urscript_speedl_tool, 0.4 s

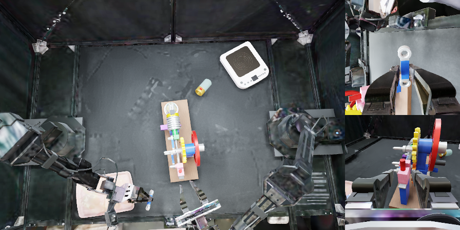R 47 900 -28, -39 22 90, 92 5 39, 29. L -89 967 -78, 83 46 -31, -51 85 -12, 11. Camera 1053, 0 97 23, 100 0 0

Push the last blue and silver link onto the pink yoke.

speedl(in_tool([0.000, 0.000, 0.000, 0.00, 0.00, 0.00]), a=5) # right
rq_move(118) # right
speedl(in_tool([-0.102, -0.063, -0.011, 0.46, -0.35, 0.40]), a=5) # left
rq_move(255) # left
